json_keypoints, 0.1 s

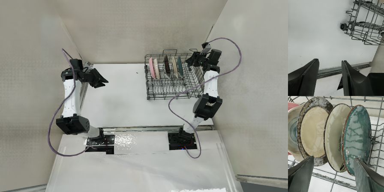R 499 -380 322, 89 34 -30, 28 -93 -22, 55. L 318 245 298, 53 -46 -71, 27 -70 66, 32. Camera -182 2 952, 51 -3 -86, -3 -100 2
{"right": {"points": [392.1, -420.7, 357.2, 488.7, -345.1, 329.8, 509.9, -414.8, 313.7]}, "left": {"points": [254.8, 300.4, 383.6, 325.0, 226.3, 315.3, 310.7, 263.1, 280.9]}}

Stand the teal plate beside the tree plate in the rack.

{"done": true}
